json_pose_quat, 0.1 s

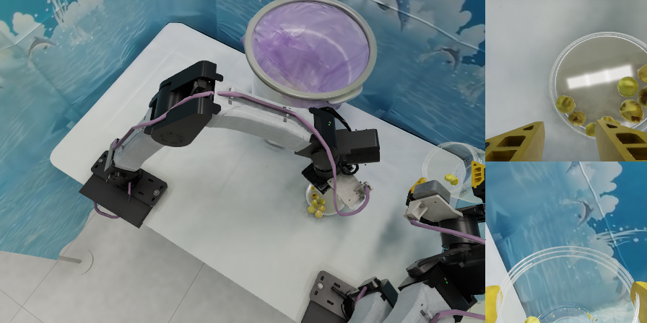R 271 -318 225, 93 37 -4, 19 -38 90, 93. L 233 -143 59, 17 -31 -94, -89 35 -28, 36. Camera -99 -69 758, 35 18 -92, 49 -87 1
{"right": {"position": [0.271, -0.318, 0.225], "rotation": [0.254, 0.525, 0.495, 0.644], "gripper": 0.093}, "left": {"position": [0.233, -0.143, 0.059], "rotation": [0.013, 0.541, -0.822, 0.177], "gripper": 0.036}}

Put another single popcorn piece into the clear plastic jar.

{"right": {"gripper": 0.086}, "left": {"position": [0.239, -0.145, 0.044], "rotation": [0.011, 0.532, -0.829, 0.174], "gripper": 0.037}}
